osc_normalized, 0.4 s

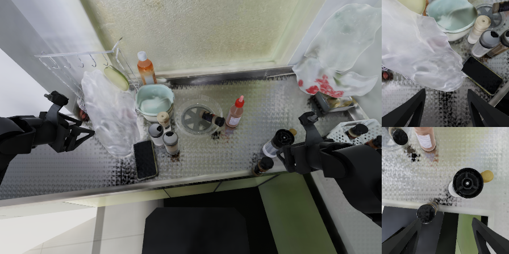R 396 -261 179, 47 9 -88, 23 -97 3, 69. L 461 341 201, 53 -37 -77, -57 -82 0, 56. Base. Camera 218 25 639, 49 0 -87, 0 -100 0

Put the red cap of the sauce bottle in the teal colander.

[-0.020, 0.193, -0.057, 0.042, -0.030, 0.042, -0.39, 0.000, 0.000, 0.000, 0.000, 0.000, 0.000, -0.12, 0.000, 0.000, 0.000]
